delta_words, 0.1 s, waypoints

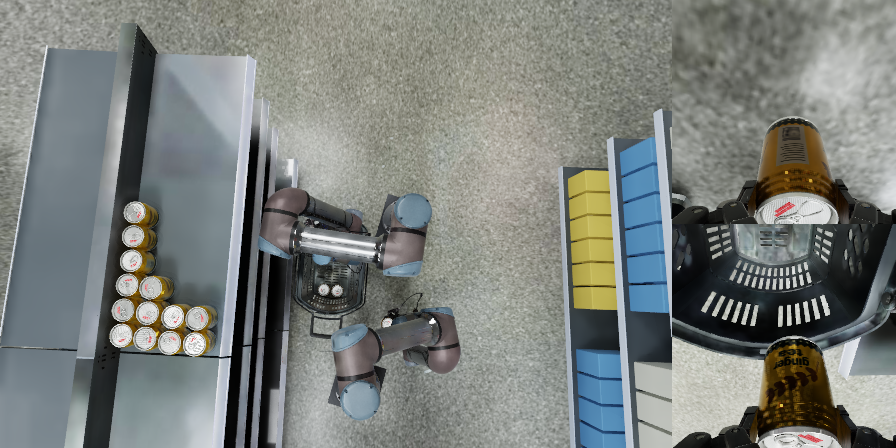R -42 1991 348, 5 78 63, -100 0 7, 65. L 266 2348 -139, -50 86 -12, 23 0 -97, 65. Camera 1300, 0 99 16, 100 0 0

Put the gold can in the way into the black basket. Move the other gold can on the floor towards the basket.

R right 33 down 22 near 79 tipaway 1 cw 17 close 40 L right 5 down 1 away 25 ccw 4 close 40
